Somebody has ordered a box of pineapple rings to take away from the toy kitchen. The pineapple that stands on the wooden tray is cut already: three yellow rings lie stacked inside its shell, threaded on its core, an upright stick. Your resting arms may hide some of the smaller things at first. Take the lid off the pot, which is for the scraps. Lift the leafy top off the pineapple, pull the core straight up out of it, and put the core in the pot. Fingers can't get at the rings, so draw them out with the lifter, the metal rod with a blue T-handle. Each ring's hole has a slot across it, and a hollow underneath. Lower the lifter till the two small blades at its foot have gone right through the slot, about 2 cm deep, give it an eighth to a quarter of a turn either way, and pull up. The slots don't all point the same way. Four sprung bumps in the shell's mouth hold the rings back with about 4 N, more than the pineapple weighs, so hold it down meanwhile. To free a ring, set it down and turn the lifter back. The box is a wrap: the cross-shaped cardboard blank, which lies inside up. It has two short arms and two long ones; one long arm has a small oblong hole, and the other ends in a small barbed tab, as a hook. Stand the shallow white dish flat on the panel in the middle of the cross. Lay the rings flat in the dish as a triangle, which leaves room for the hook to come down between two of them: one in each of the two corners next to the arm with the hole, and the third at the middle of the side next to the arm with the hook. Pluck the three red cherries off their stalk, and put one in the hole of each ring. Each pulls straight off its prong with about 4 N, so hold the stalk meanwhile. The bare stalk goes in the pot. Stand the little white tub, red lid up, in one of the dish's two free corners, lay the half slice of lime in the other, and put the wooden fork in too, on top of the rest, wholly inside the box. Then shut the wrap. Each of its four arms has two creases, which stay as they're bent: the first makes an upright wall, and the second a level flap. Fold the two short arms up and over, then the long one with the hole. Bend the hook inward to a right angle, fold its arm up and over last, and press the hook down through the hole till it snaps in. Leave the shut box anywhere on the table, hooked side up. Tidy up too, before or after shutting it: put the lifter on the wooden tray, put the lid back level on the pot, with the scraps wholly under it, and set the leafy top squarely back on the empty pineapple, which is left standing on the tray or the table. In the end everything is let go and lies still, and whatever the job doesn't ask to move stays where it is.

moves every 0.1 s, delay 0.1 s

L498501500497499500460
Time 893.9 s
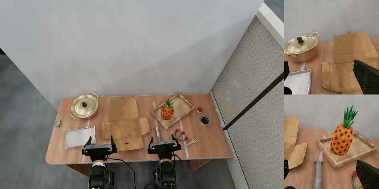C556 R528716329498536593598483509100 L447712326490527596599511507100

L495502501495497501460
L491504502490495501460
L487502503487493502465
L482502504483491502478
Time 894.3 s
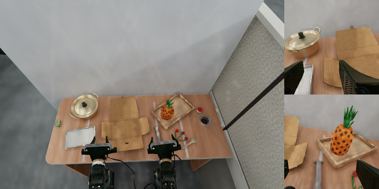C556 R528716329498536593598483509100 L445714326486535593599513510047

L479504504481490502491
L477506504480490501500
L476507504479490501500
L473507505479490500500
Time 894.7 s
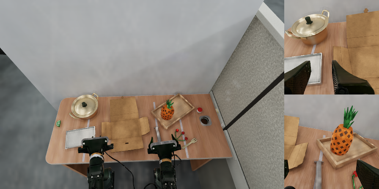C556 R528716329498536593598483509100 L438716326476557579597517518032

L472507505479490499500
L470508506479491497500
L469509506479491496500
L466511507479492494500
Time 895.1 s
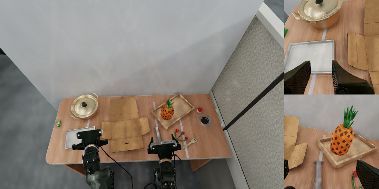C556 R528716329498536593598483509100 L428719327469575558595520523032

L464512507479492493500
L461513507481495492500
L461513507482496491500
L468511507486497492500
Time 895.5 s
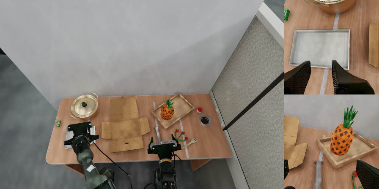C556 R528716329498536593598483509100 L415724329474589536595518526032

L468511507489498492500
L465511507490499491500
L461513508490500490500
L474509506494500493500
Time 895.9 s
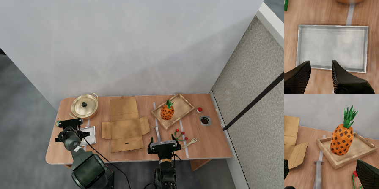C556 R528716329498536593598483509100 L404728331482596524596512525032

L475508505496501494500
L474508505497502493500
L472509506497502493500
L476508506497502494500
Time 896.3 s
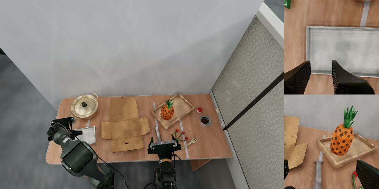C556 R528716329498536593598483509100 L396731332488597520597507523032

L483505505498501495500
L486504504499501496500
L488503503500501497500
L489503503500501497500
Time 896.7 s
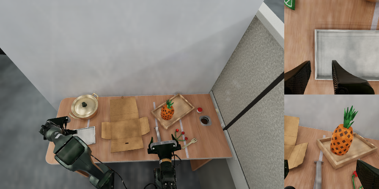C556 R528716329498536593598483509100 L389734333493598517598503521032

L491502503
L492502503
L492502502500500497500
L492502502500501497500
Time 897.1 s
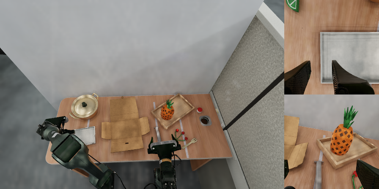C556 R528716329498536593598483509100 L386735334494598517598502520032

L493501502
L497500501
L499499501
hold
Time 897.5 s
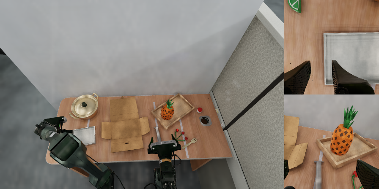C556 R528716329498536593598483509100 L384735334496598517598501519032

hold
hold
hold
hold
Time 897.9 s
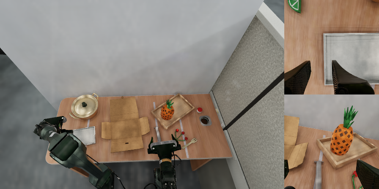C556 R528716329498536593598483509100 L384735334497598517598500519032

hold
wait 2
L500509499
L501517497501499499500
L502519496
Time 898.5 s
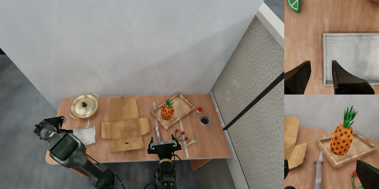C556 R528716329498536593598483509100 L385737334498598518598499519032

L501519497
L500516499
L499514500
L499513500
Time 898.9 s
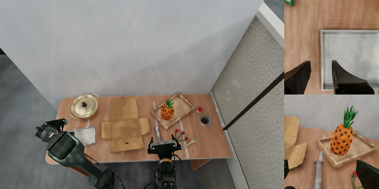C556 R528716329498536593598483509100 L385742333499598518598497520032

L500509500
L500509499
L500510499
L500511499
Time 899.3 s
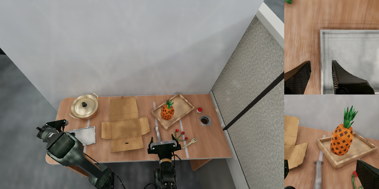C556 R528716329498536593598483509100 L385744333499598518598497520032

L500509499
L500506499
L500504499
L500503499
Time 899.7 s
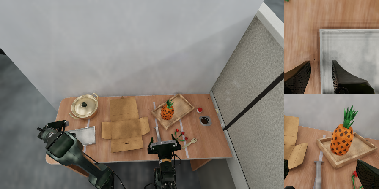C556 R528716329498536593598483509100 L385746333499598518598498520032

L501503499
L501502499500500501468
L500501500500500501468
L500500500500500501482
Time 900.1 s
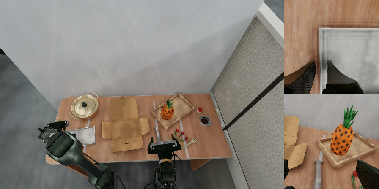C556 R528716329498536593598483509100 L385747333498598518598498520002

hold
hold
hold
hold
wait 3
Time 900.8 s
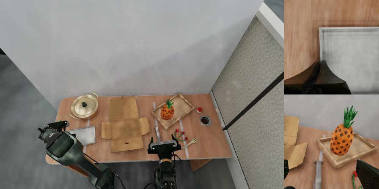C556 R528716329498536593598483509100 L385747333498598518598499520002

L500488500
L500476500
L506461501
L511451503
L524460506
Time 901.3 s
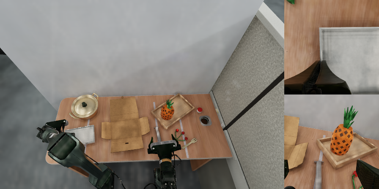C556 R528716329498536593598483509100 L386738333496598518598500520002

L535472509500501498499
L540482509
L543487508
L544489508500501498499
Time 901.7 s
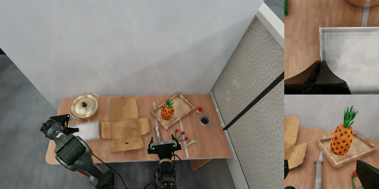C556 R528716329498536593598483509100 L397730336497598519598500519002

L542489507
L543492508
L544494508499500499499
L543496508
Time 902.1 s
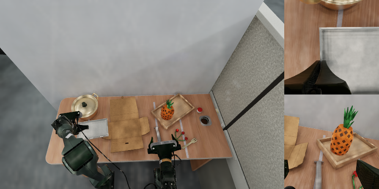C556 R528716329498536593598483509100 L409728339498598518599499517002

L542499508500500499499
L542502508
L540503509501500500499
L539505511501500500499
